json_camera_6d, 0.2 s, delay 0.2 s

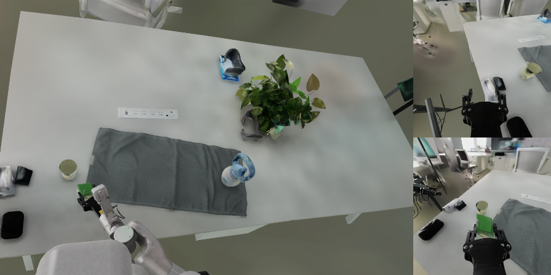R -427 199 1074, -67 -51 54, 74 -40 54, 48. L -747 131 983, -13 -40 91, 95 23 23, 70. Camera 1236, 34 -47 -82
{"right": {"position": [-0.427, 0.199, 1.074], "rotation": [0.062, -0.762, -0.645, 0.737, -0.401, 0.544], "gripper": 0.048}, "left": {"position": [-0.747, 0.131, 0.983], "rotation": [0.299, -0.888, -0.349, 0.946, 0.228, 0.230], "gripper": 0.070}}

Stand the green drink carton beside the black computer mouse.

{"right": {"position": [-0.532, 0.193, 1.037], "rotation": [-0.008, -0.706, -0.708, 0.571, -0.584, 0.577], "gripper": 0.038}, "left": {"position": [-0.747, 0.131, 0.983], "rotation": [0.299, -0.888, -0.349, 0.946, 0.228, 0.230], "gripper": 0.070}}
